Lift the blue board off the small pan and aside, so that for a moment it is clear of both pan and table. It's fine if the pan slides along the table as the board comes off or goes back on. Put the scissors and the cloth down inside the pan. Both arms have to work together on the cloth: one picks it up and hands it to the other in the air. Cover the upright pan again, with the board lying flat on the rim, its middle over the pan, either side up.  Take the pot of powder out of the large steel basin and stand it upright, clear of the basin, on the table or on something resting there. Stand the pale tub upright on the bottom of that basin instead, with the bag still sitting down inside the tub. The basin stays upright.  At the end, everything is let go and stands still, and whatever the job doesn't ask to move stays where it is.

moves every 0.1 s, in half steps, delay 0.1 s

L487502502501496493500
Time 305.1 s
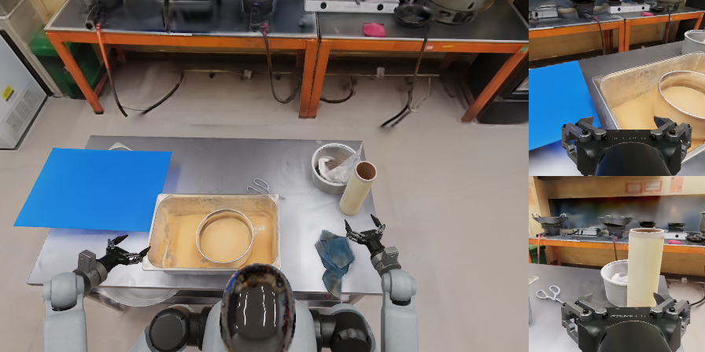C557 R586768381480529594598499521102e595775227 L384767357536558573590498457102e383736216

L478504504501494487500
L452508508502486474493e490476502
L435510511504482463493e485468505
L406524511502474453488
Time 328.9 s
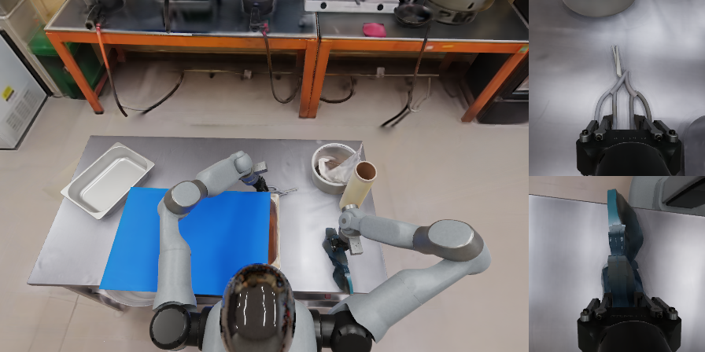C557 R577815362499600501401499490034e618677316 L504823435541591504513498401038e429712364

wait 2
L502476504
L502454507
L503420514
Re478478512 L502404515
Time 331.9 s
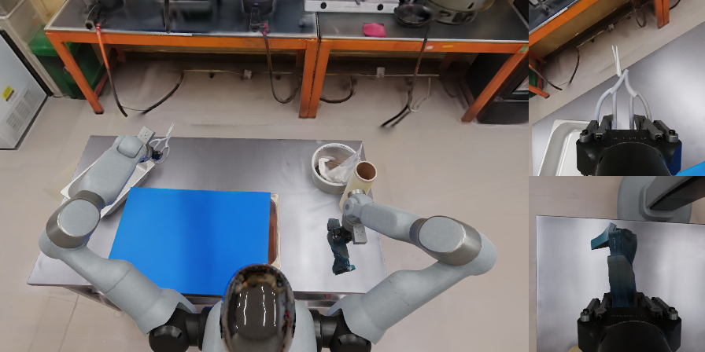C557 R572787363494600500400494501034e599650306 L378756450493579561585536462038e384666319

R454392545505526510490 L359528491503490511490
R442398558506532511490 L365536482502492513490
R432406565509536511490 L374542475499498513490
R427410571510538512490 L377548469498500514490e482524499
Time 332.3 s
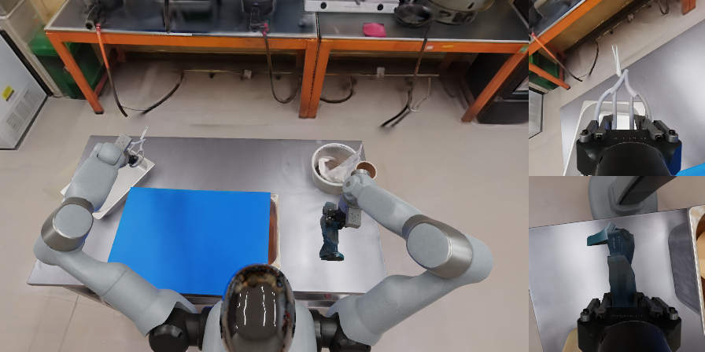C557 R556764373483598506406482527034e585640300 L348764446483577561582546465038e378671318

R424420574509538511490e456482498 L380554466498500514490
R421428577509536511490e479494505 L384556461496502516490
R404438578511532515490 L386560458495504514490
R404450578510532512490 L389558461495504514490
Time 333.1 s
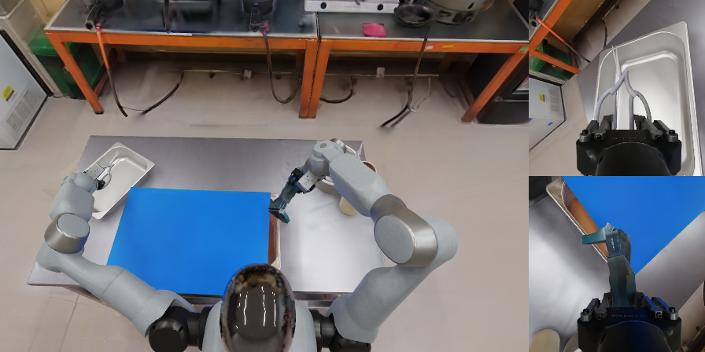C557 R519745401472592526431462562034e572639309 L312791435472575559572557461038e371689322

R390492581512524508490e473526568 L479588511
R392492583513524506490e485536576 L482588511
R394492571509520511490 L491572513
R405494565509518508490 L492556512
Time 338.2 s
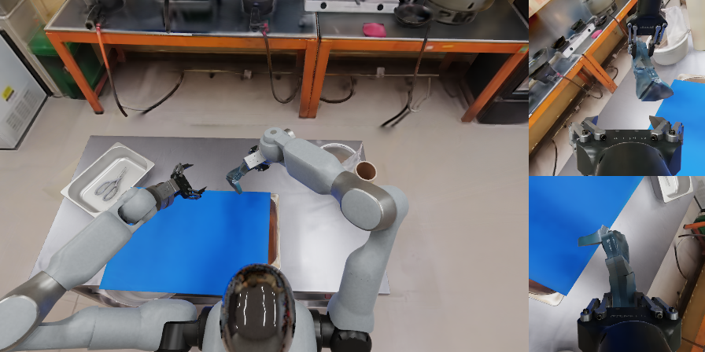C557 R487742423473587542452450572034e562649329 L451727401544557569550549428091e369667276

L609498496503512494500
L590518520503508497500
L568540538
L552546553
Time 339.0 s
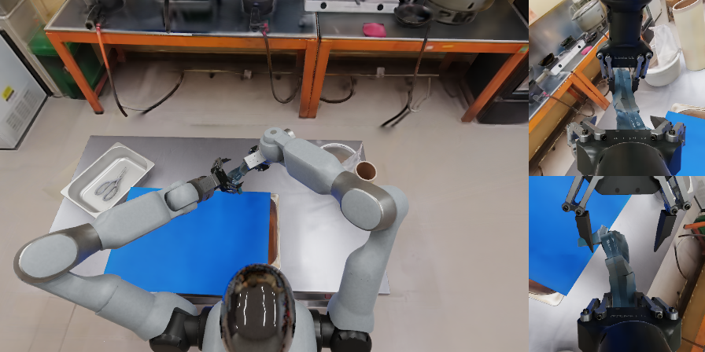C557 R487742423473587542452450572034e562649329 L475739415549555568547549426092e381659304

L512514522500500500460
L503502506500500500460
L500498500500500500460
L500500500500500500460
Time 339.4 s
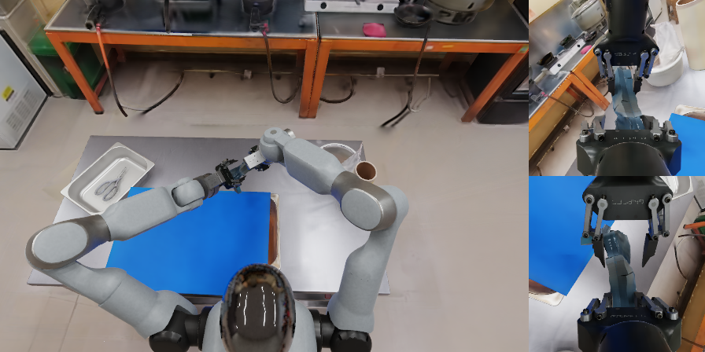C557 R487742423473587542452450572034e562649329 L477741418549555568547549426051e382660309

L500498500500500500460
L500498500500500500461
R501502496 L497498503501500501476
R501502496 L496498502501498501488
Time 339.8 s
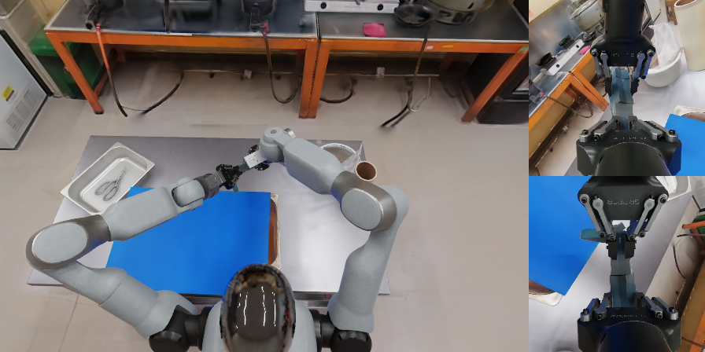C557 R487742424473586543453449572034e562649329 L478741417549555567547549426012e382660309

R503502497 L497498503500498500489
R503502497 L497498503500500500489
L497498503501500501489
L496498504
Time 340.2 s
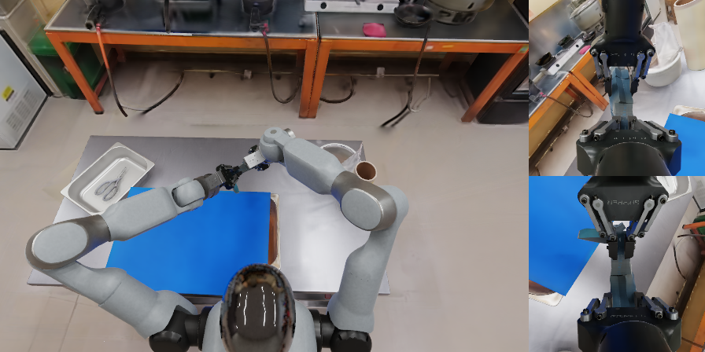C557 R487742424473586543453449572034e562649329 L478741417549555567546549426011e382660309

L497498503
L497498503
L497498503
L497498503
L497498503
L497498503
L497498503
R501502499500500500540 L497498503
R501500499500500500540 L497498503
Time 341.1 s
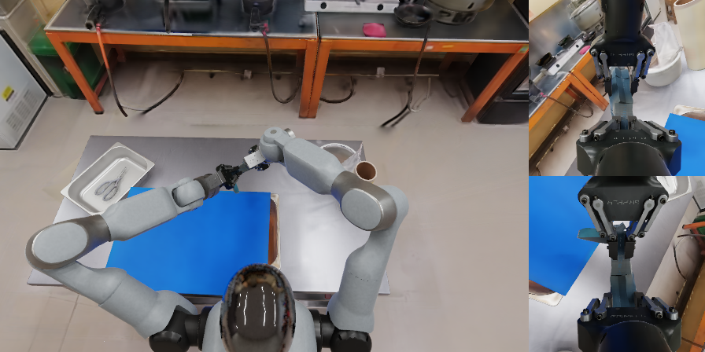C557 R487742423473587542452450572049e563649330 L477740418549555568547549427011e382660309

R501498499500500500540e528516514
R502492504503500500524e536522517 L504504496
R500476492500500503511 L504504496
R508460483 L504504496
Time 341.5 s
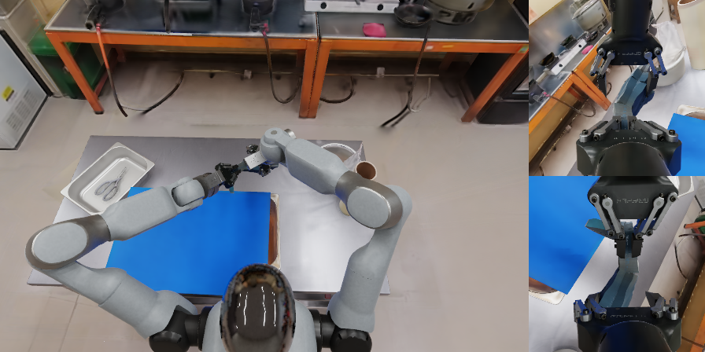C557 R488740421474587542452451573082e568649329 L477740418549555568547549427011e382660309

R519426474 L504502496
R528406463e559488462 L503502497
R535414470503506503500e566496466 L480506501500498500490
R536438476500512508500 L458510508501496501490
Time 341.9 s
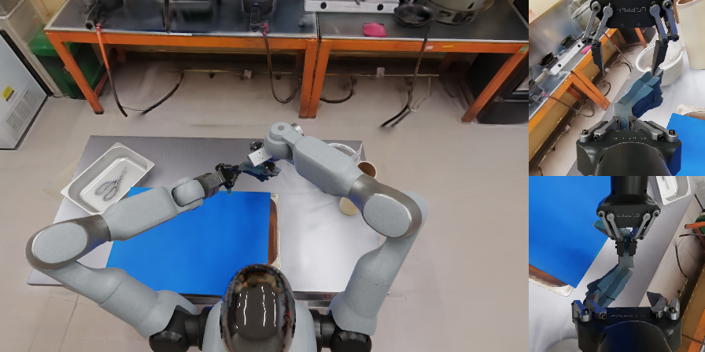C557 R494727416474587542454450573083e574648324 L476741418548555568547550427011e381661308

R550478489496522510495 L419516515503492503490
R560504503493530510495 L390518519504490504490
R581532512491542513489 L372522524504486504490e440556453
R596544517489552517491 L368520529506486505490e440564453
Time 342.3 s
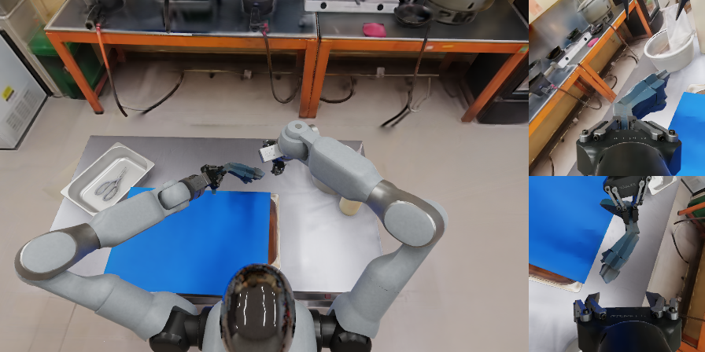C557 R505726415476587543475451584076e584649320 L456745421542554573549554431011e374667301

R610556519485556519487 L367522527506486505490
R611558518485558519491 L365520526507486504490
R613558519485560519487e545522489 L365522526507486504490
R611560518484560521491e536518487 L364522527506486505490
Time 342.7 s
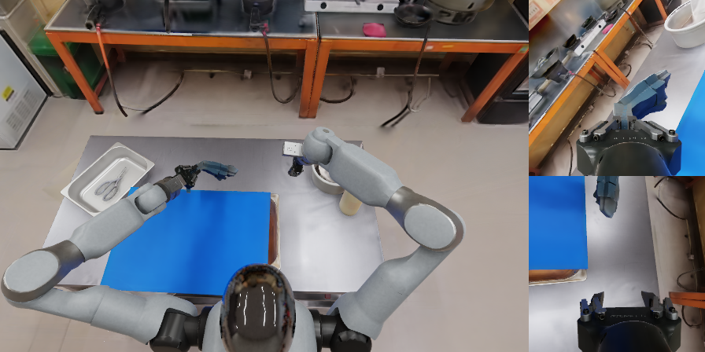C557 R529740418481589542526463589059e595654318 L425751427532552579552560439010e364679292

R620556520487560518487 L364522527506486505490e470556467
R618556522487560518491 L363520529506486505490e470558470
R611556518485556519487e494490495 L363524529504484504490
R610550519487554515491e486488498 L363520529506486505490
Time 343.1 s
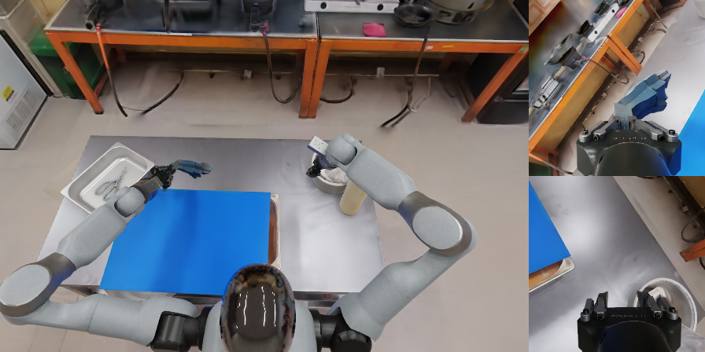C557 R547750421483590539562479575047e599656317 L402755431523551583554564446010e360686287

R590548523489544509491 L362524526506486505490
R569556522492534506495 L362526526506486505490
R539576528495522506500 L365526526506486505490e487542499
R523590532494514503500e470520554 L364530525506486505490e486548503
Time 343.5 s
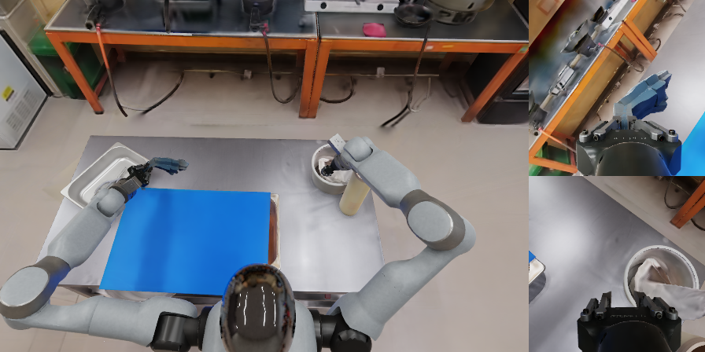C557 R561763428487592538582489556038e596658322 L373761437513548587556569454010e358693287

R507578525496506502500e453508552 L367530524506486505490
R505558521 L365526526506486505490
R502530510 L367526524506486505490
R500512500e468488511 L365528523506486505490
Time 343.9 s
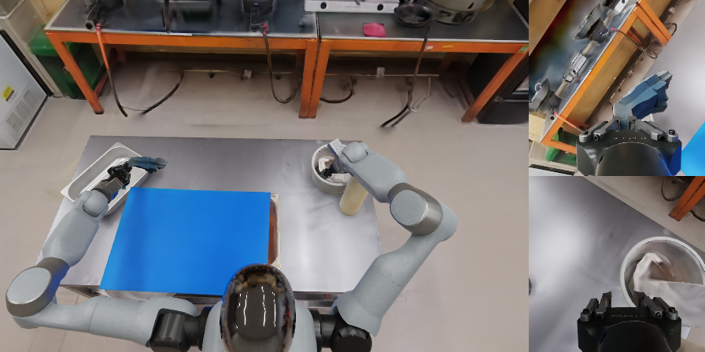C557 R561773431487592537583490555038e590659328 L348768442505545589556573461010e357699292

Re458478508 L365528523506486505490
R504500498 L362528523506486508490
L365528523506488508490
Re473490505 L368532520505488507490e520522576
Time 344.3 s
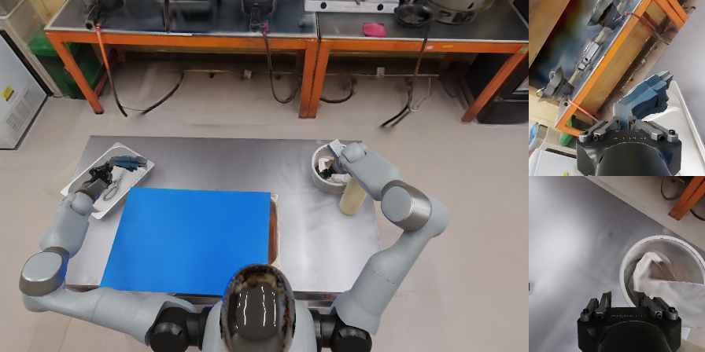C557 R561773431487592537583489555038e586657329 L323775447497541591557576468010e360702304

Re462484506 L390548516503488508490e520538573
R503498500 L417564511503490508490
R500498500 L452578505502496504490
L472582501
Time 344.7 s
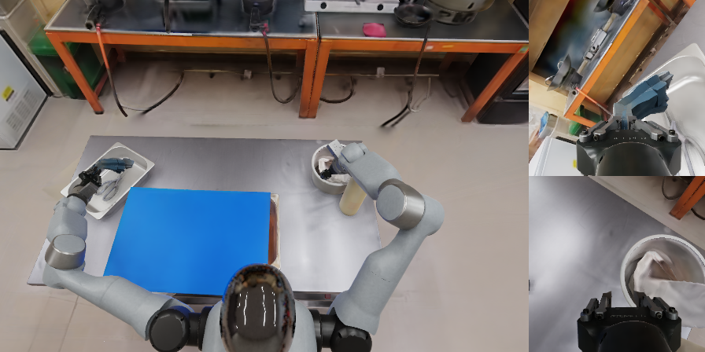C557 R561773431488592537583489555038e583656330 L311790449492540591556578472010e364711318

L484576499
Re472490504 L492570500
Re475490504 L497554497
L501544496
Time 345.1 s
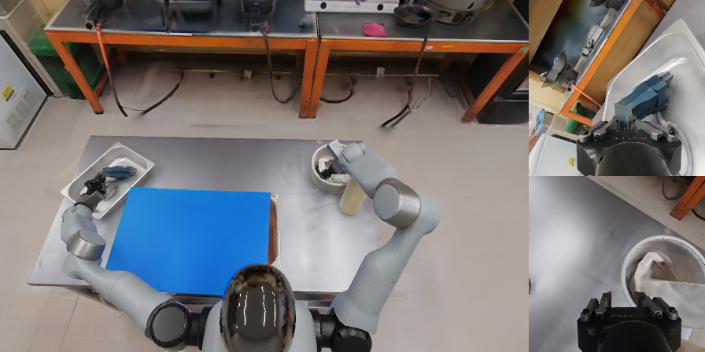C557 R561773431488592537583489555038e581655330 L311804448491540591556578472010e368720324

L504534496
L510536495
L506520497
L501512496
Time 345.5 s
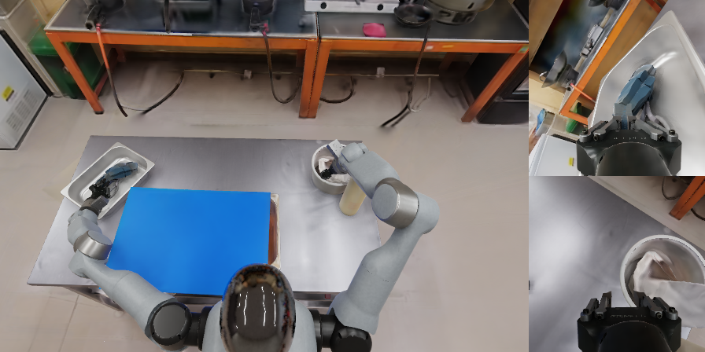C557 R561773431488592537583489555038e580655330 L312808448491538592556578473010e369724326

L497508494
L497508494
L497508494
L497508494
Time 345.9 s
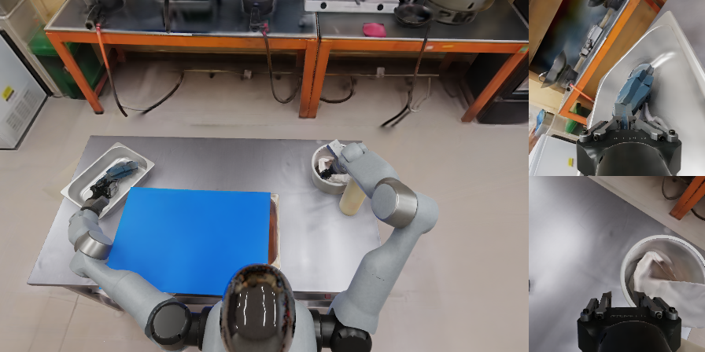C557 R561773431488592537583489555038e580655330 L312808448491538592556578473010e369724326

L496506496
L497502497
hold
L500494503
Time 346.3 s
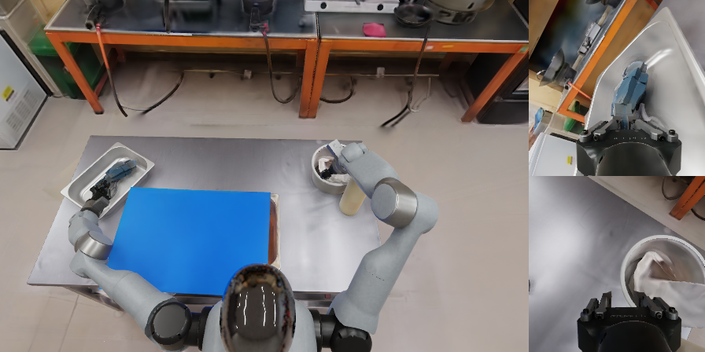C557 R561773431488592537583489555038e580655330 L312809447491540591556578472010e369725326

L500496503
L499496501
L499496501
hold
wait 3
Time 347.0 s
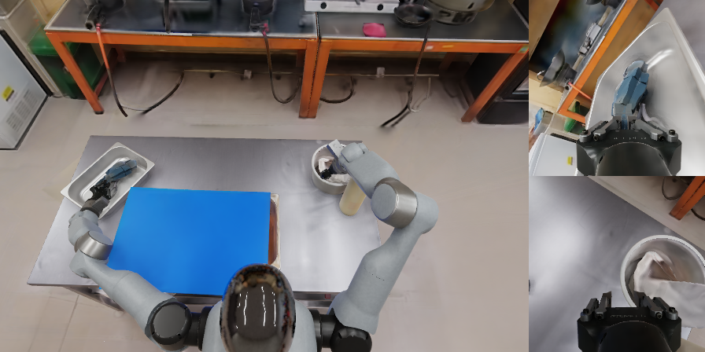C557 R561773431488592537583489555038e580655330 L312809448491539591556578472010e369724326

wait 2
L501500499500498500540
L501500499500498500540
L503502497500500500540
L498502493499500501523
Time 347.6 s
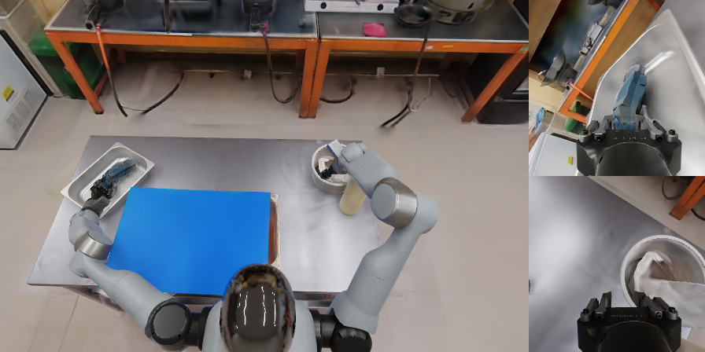C557 R561773431488592537583489555038e580655330 L312809448490539592556578472053e369724325

L498500493499500501510
L500496494
L503486476
L505478459
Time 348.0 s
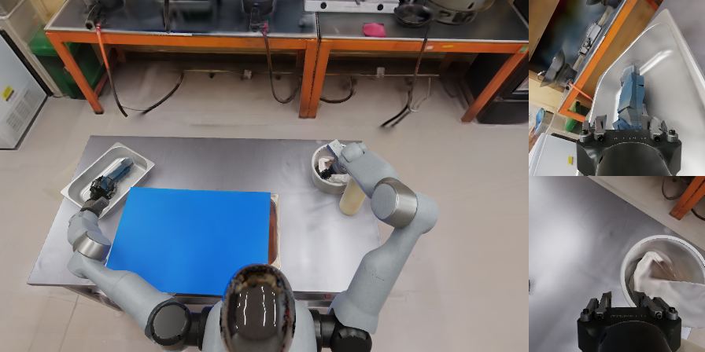C557 R561773431488592537583489555038e580655330 L312806444490539591555579472059e366719320

L508468437
L521460427500500494500
L521434433498494485500
L517418448495490479500
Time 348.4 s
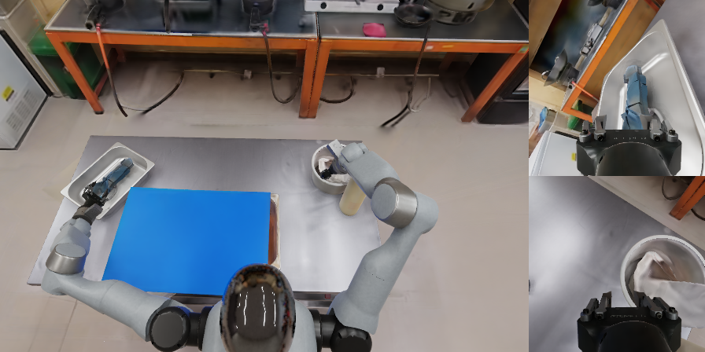C557 R561773431488592537583489555038e580655330 L311798430489542590557577471059e359714303

L526434480501496484500
L528418487499494477500
L518440489498494482500
L513390498506486476500
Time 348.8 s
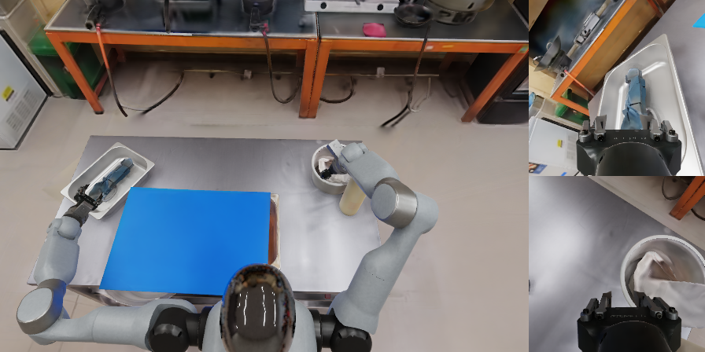C557 R561773431488592537583489555038e580655330 L312785425490546588569567472059e355724278

L521382471496486466500
L524360459502482459500
L531400442508480459500
L539432430514480455500
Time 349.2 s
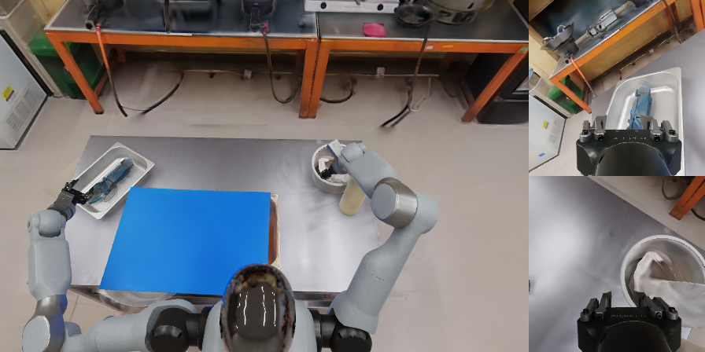C557 R561773431488592537583489555038e580655330 L316763413492550586590541484059e360742264

L548468411519478450500
L554476403525476449500
L559484394526476448495
L560478395527474446495e581558390
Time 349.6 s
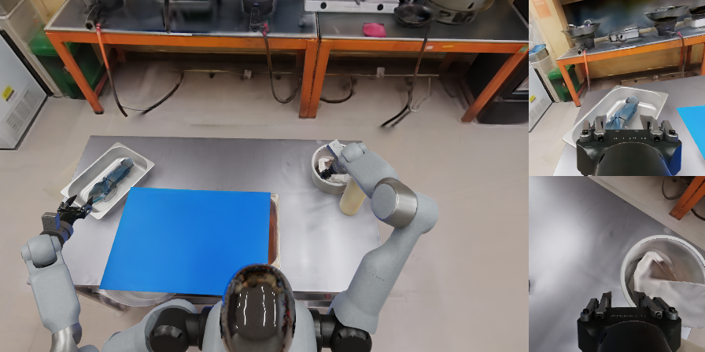C557 R561773431488592537583489555038e580655330 L324762393494541591600507504058e371758249

L559480397527474446495e579514372
L556492388522474449500
L561496385519476447500
L571490389520480445500e614496393
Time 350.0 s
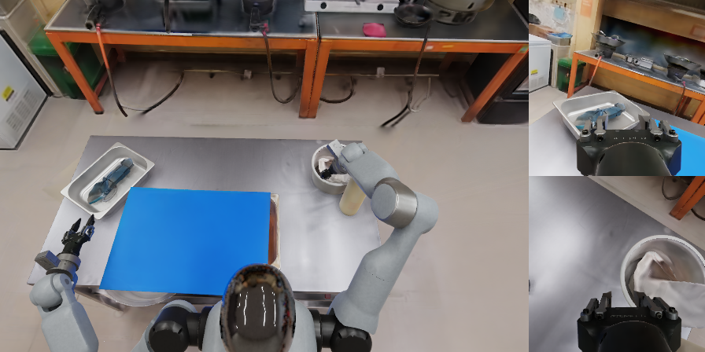C557 R561773431488592537583489555038e580655330 L335760370489526596590462520054e391764226

L580496389515490446500e605460390
L588502391510500447500
L593504398506510452500
L597506402503516452500e561360409
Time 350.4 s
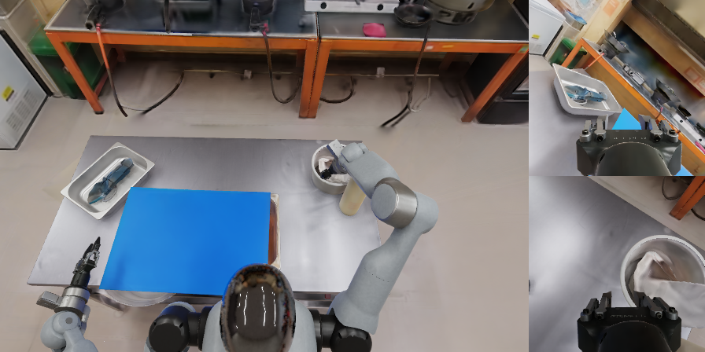C557 R561773431488592537583489555038e580655330 L352760346497519598567427516053e411752205

L599512403501520452500e538330426
L602518406499524453500
L599520406501524455500
L598520405499524453500e489346498
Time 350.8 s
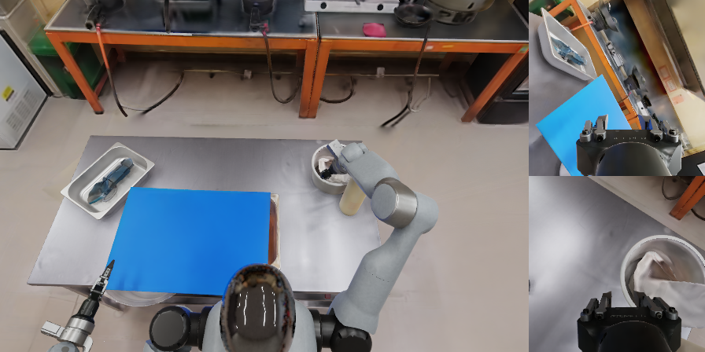C557 R561773431488592537583489555038e580655330 L373761327520513597540408504053e417722194

L596522406499524453500e471362514
L595522411499524453500
L580536433500520462500
L566550452500516470500e458492516
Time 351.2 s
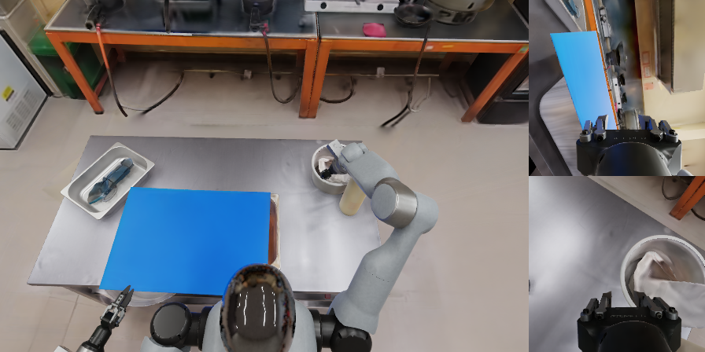C557 R561773431488592537583489555038e580655330 L392765309539503592510401499053e412704196

L549572479499510480500e446522518
L534594498498506487500
L523580510500504494500
L513562515e464540513
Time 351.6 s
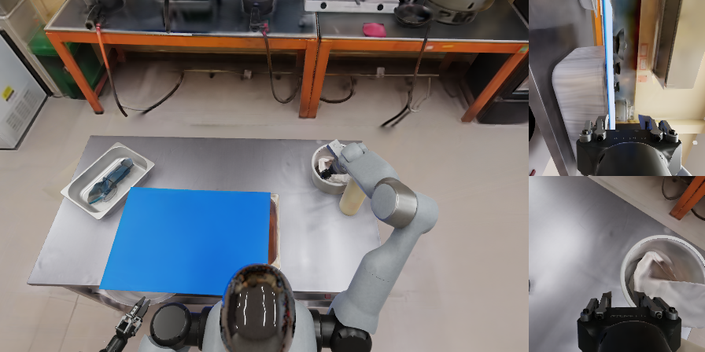C557 R561773431488592537583489555038e580655330 L399780307543498590500400498053e405708198

L508532510e472514513
L507512504
L506502503
L506502503
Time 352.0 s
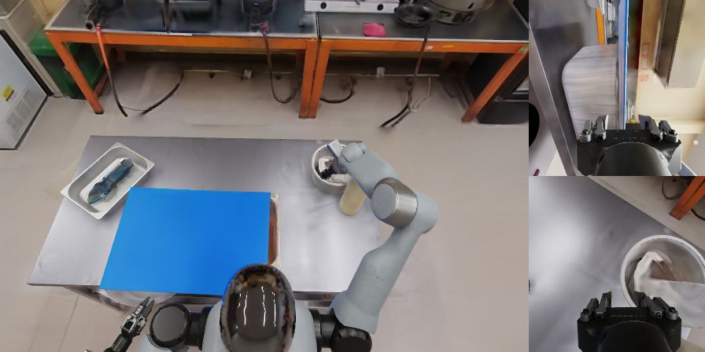C557 R561773431488592537583489555038e580655330 L399784307543499590500400499053e402712200

L506500503
L506500503
L504500504
L504500504
L504500501
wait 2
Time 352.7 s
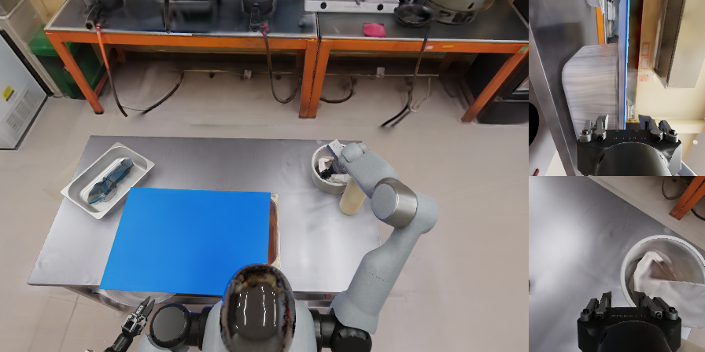C557 R561773431488592537583489555038e580655330 L400784308544499590500400499053e402713200

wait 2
L512500514
L522498526500498500500
L529494545
L529496557e481506509
L533492562e470506516
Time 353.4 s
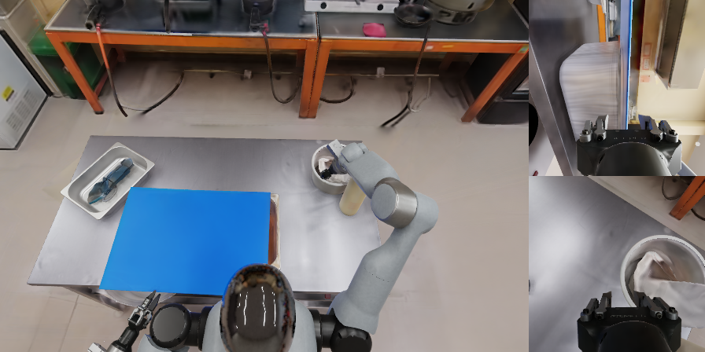C557 R561773431488592537583489555038e580655330 L404785316542499591500400499053e401714200

L535496562
L528496553
L522494541
L511496521501500499460
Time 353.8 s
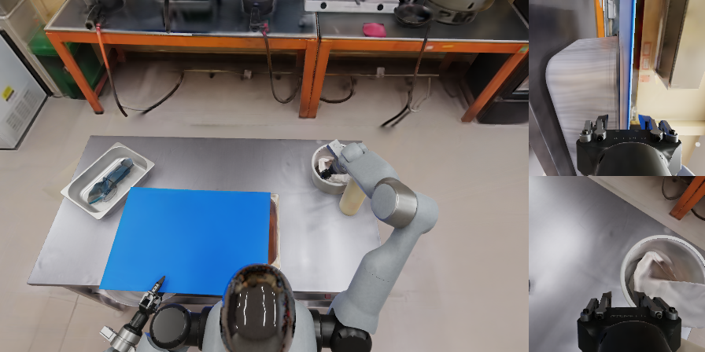C557 R561773431488592537583489555038e580655330 L410785327543499590500400499053e397716202

L505496507501500499460e488496508
L499500501500498500460e489492506
L499500499500500500476
L499498499500500500490
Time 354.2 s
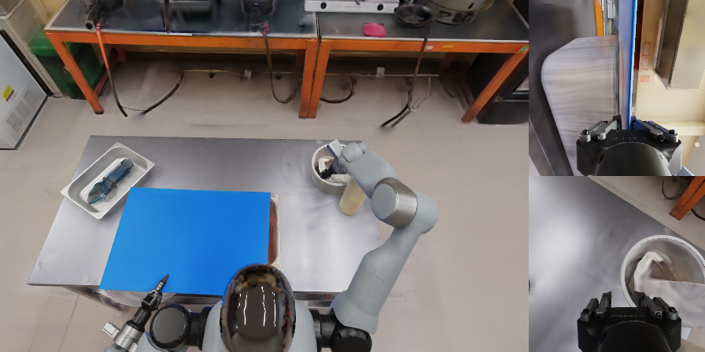C557 R561773431488592537583489555038e580655330 L411785328543499590500400499006e396717203

L497496500500500500495
L499498501500500500495
L500498500501500501495
hold
